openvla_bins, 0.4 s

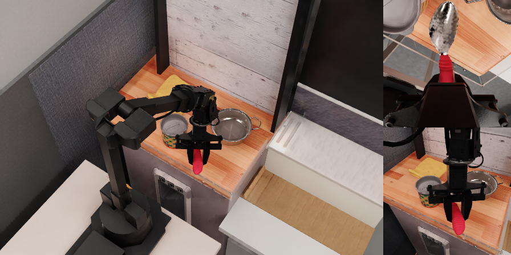R 14 68 1068, -4 83 56, 100 2 3, 21. Camera 980, 0 -58 -81

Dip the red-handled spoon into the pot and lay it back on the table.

137 112 130 115 154 175 0
